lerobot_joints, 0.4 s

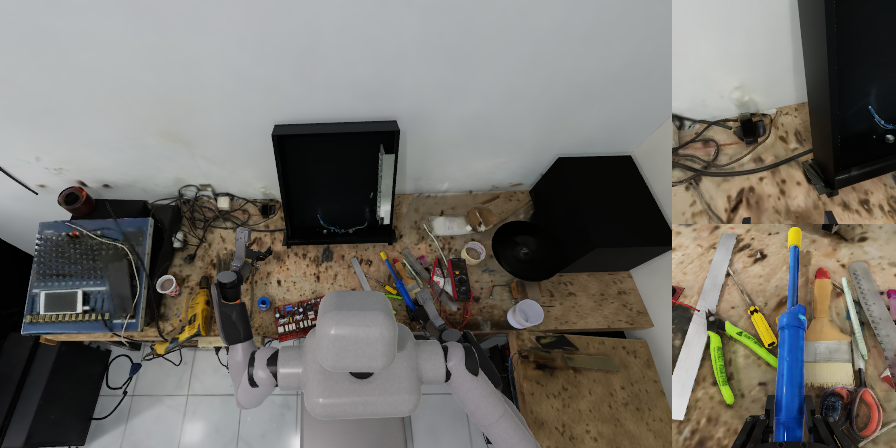R joints -60 35 11 -130 22 22 8, 259 -232 35, 66 30 -69, 41 -91 0, 26. L joints 8 20 -21 -116 3 54 -42, 465 341 159, 79 -18 -59, -24 -97 -3, 70. Camera -112 46 1345, 49 0 -87, -2 -100 -2
{"right_j1.pos": -60.1, "right_j2.pos": 35.4, "right_j3.pos": 10.6, "right_j4.pos": -129.6, "right_j5.pos": 21.8, "right_j6.pos": 21.8, "right_j7.pos": 7.8, "right_grip.pos": 38, "left_j1.pos": 8.3, "left_j2.pos": 19.9, "left_j3.pos": -21.3, "left_j4.pos": -116.3, "left_j5.pos": 2.6, "left_j6.pos": 53.7, "left_j7.pos": -41.6, "left_grip.pos": 100}

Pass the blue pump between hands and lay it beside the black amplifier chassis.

{"right_j1.pos": -50.2, "right_j2.pos": 48.0, "right_j3.pos": 11.7, "right_j4.pos": -134.0, "right_j5.pos": 25.2, "right_j6.pos": 34.2, "right_j7.pos": 16.3, "right_grip.pos": 0, "left_j1.pos": 8.3, "left_j2.pos": 19.9, "left_j3.pos": -21.3, "left_j4.pos": -116.3, "left_j5.pos": 2.6, "left_j6.pos": 53.7, "left_j7.pos": -41.6, "left_grip.pos": 100}
